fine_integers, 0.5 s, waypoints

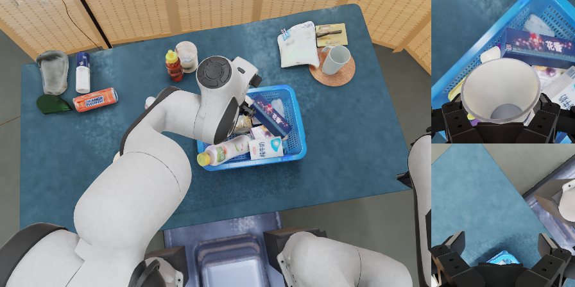R 213 -441 369, 1 0 -100, -76 65 -1, 85. L 476 -93 211, 15 -23 -96, -74 -67 5, 68. Camera 152 25 1044, 25 -4 -97, -16 -99 0
21308,-44079,36888,-13164,28488,-104,8496,47642,-9336,21108,27160,-11922,3423,6774

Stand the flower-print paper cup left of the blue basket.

21278,-44062,36890,-13147,28498,-109,8497,42153,84,25101,25253,-13318,4798,6788
